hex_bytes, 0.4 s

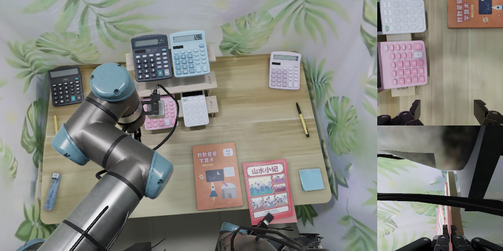R 264 911 -18, 69 0 72, 0 100 0, 4. L -150 740 228, -3 100 -1, 7 -1 -100, 79. Camera 922, 0 95 31, 100 0 0

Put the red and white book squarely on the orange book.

8027BD800800800800FFD80080080080080080018E
